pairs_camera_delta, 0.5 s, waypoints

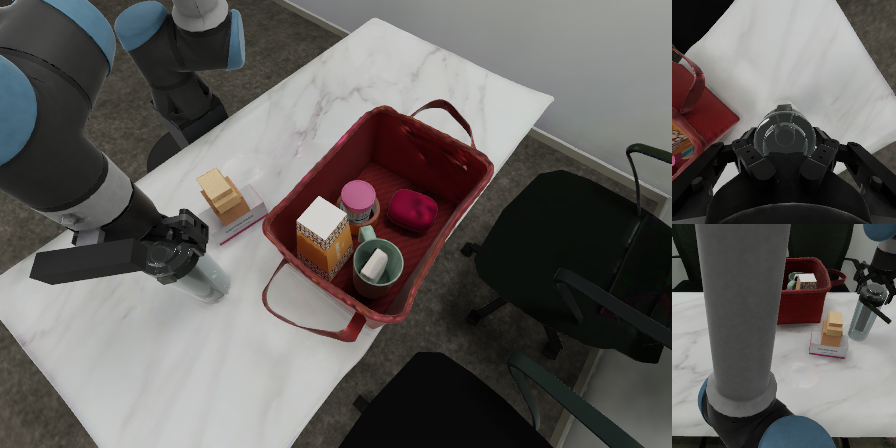R -250 45 454, 1 46 89, -99 15 -7, 85. Camera 603, -1 -45 -89

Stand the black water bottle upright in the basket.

grip=-41
